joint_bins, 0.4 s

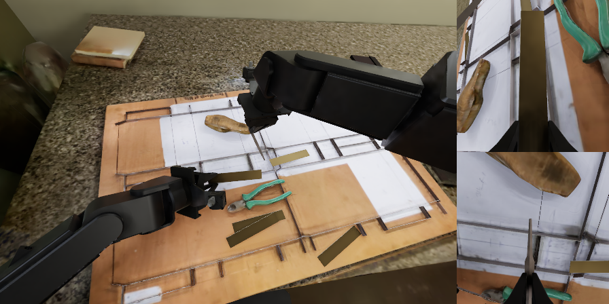R joints -93 7 101 -62 -112 -39 72, 567 -5 132, 2 11 -99, 23 -97 -10, 4. L joints 51 -47 -65 102 20 -28 -20, 462 98 75, 48 -69 -54, -78 -6 -62, 23. Camera 284 110 506, 50 -11 -86, -9 -99 8

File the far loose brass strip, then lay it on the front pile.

128 138 126 124 127 138 130 0 131 129 128 130 178 123 89 22
